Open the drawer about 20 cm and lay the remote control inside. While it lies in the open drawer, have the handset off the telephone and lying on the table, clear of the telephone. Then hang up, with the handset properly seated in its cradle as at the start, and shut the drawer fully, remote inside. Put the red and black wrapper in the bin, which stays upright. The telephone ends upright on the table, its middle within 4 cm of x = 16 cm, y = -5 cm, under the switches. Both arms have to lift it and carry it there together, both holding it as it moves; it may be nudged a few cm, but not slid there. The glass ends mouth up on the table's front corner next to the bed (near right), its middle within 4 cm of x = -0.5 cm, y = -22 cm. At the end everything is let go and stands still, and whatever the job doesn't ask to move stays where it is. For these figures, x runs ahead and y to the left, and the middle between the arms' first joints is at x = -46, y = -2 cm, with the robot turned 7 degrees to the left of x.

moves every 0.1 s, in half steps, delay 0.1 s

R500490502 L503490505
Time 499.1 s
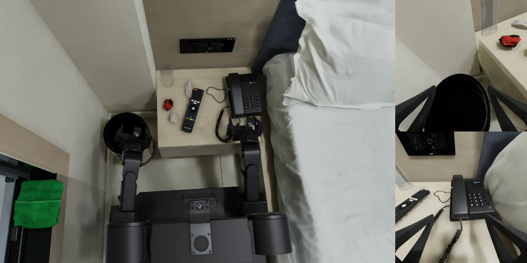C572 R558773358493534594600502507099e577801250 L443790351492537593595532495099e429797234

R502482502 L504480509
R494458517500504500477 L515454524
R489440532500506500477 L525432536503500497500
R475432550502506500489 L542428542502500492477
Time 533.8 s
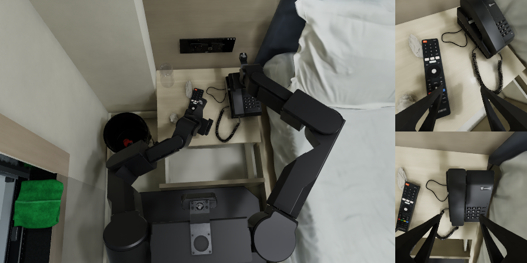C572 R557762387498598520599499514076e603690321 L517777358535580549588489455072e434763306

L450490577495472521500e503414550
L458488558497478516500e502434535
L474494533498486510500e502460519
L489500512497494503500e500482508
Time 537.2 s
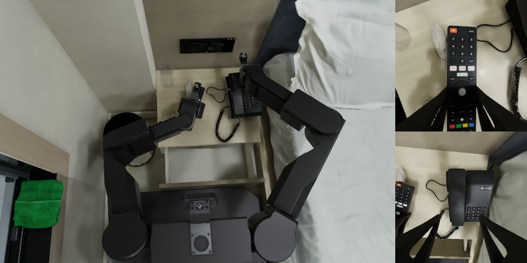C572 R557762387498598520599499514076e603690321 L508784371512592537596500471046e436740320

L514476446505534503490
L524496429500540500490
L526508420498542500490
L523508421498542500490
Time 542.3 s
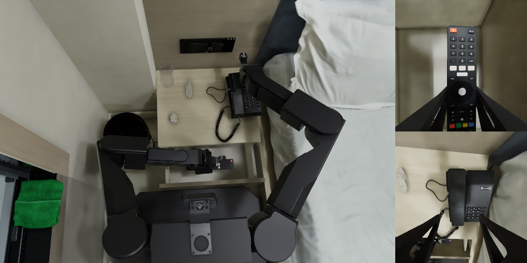C572 R557762387498598520599499514076e603690321 L527813313542591503504501400046e432746316

L492574507499496504490
L492568507497496503490
L494566507
L492556508
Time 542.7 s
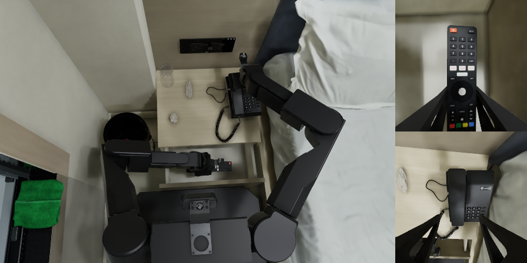C572 R557762387498598520599499514076e603690321 L527826313542591503504501400046e435751314

L493542505
L494524507
L497518505
L497512503500498502521
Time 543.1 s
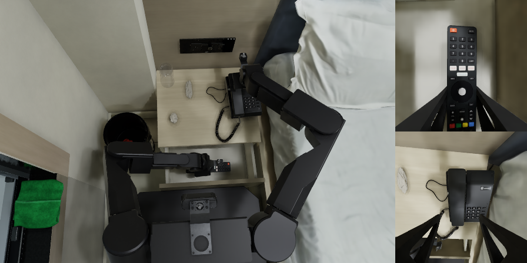C572 R557762387498598520599499514076e603690321 L527832313541591503505501400046e436754314

L496510501500498502521
L496508501500498502517
L496510501
L496510501
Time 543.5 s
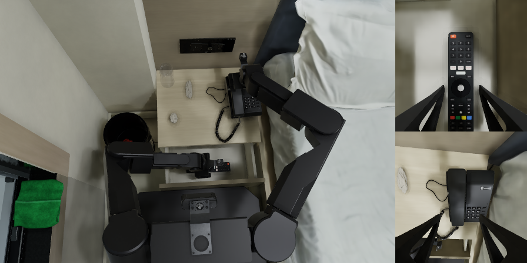C572 R557762387498598520599499514076e603690321 L527832313541591503505501400066e437754314

L495508503
L495506503
L498492502
L498482502
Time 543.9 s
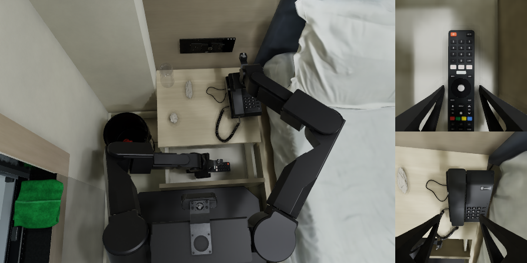C572 R557762387498598520599499514076e603690321 L526833313540591503506501400066e437754313

L500450500
L500424498
L503390505
L498378510
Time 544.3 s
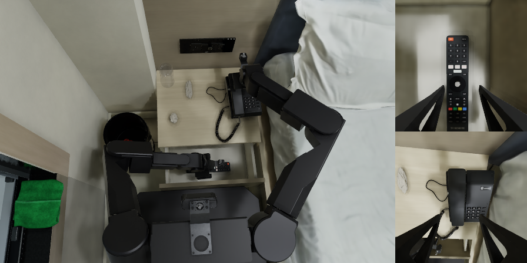C572 R557762387498598520599499514076e603690321 L527825312539592502505500400066e436752315

L497372503
L500374500
L504376493501502496465e481454510
L508380490503502497464e489458512
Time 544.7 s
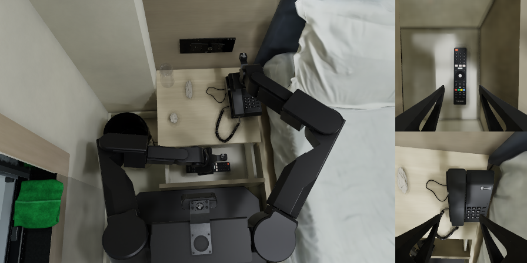C572 R557762387498598520599499514076e603690321 L527803313538592502506500400059e432742318

L515394479501502494478
L518408475
L520434474501504496500
L519452478501506496500
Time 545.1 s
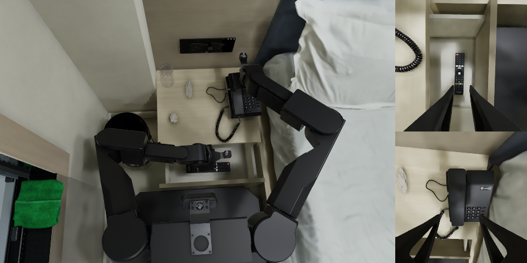C572 R557762387498598520599499514076e603690321 L529786311539592504508501400030e432736320

L507474487
L503482495
L501488496
L501488496
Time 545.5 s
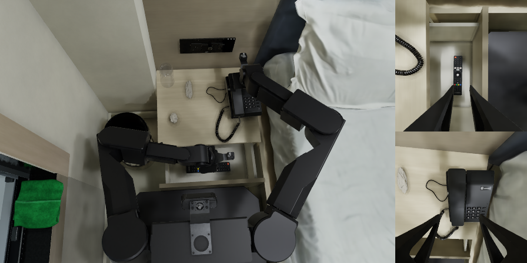C572 R557762387498598520599499514076e603690321 L530783309539592503507501400030e434735321

L501488496
L501488496
L500490498
L498496498
hold
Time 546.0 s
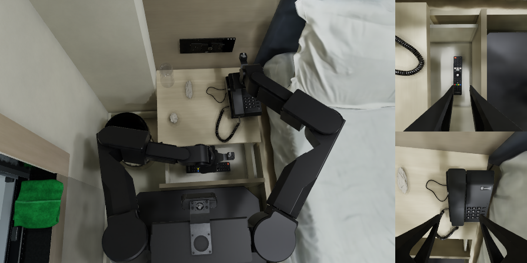C572 R557762387498598520599499514076e603690321 L530782309540592503506501400030e434734321

hold
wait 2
R498506500
R498512500
R494530499
